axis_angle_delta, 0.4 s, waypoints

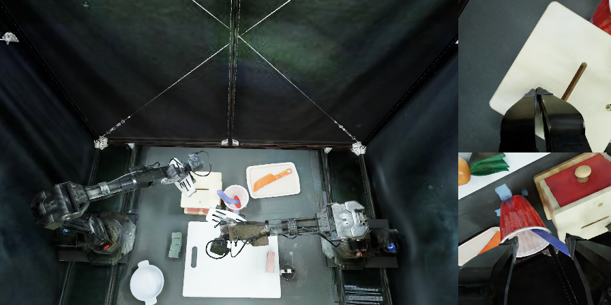R 73 7 158, 46 10 -88, 29 92 25, 53. L 211 143 122, 27 -41 -87, -84 -54 -1, 0. Camera -208 9 1232, 44 -1 -90, 2 -100 1

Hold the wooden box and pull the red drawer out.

right position: -1.9 4.5 -1.9; rotation: -0.07 -0.68 0.73 7.7; gripper: 5.4
left position: -0.2 0.2 -0.6; rotation: 0.80 0.57 -0.20 1.1
